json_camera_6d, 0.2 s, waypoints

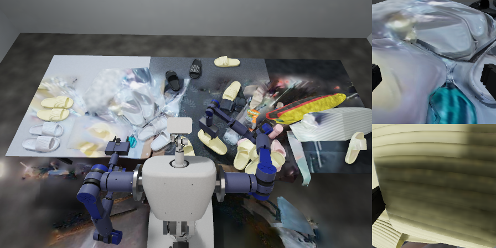R 166 84 1397, 7 55 83, 70 57 -44, 68. L -470 101 1384, -1 -65 76, 100 2 3, 82. Camera 1412, 1 -48 -88
{"right": {"position": [0.166, 0.084, 1.397], "rotation": [0.711, -0.614, 0.343, 0.700, 0.566, -0.435], "gripper": 0.068}, "left": {"position": [-0.470, 0.101, 1.384], "rotation": [0.031, -0.755, -0.654, 0.999, 0.019, 0.026], "gripper": 0.082}}

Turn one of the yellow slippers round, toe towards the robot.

{"right": {"position": [0.153, 0.110, 1.381], "rotation": [0.056, -0.879, 0.474, 0.993, -0.002, -0.122], "gripper": 0.028}, "left": {"position": [-0.472, 0.102, 1.385], "rotation": [0.032, -0.757, -0.653, 0.999, 0.019, 0.026], "gripper": 0.082}}
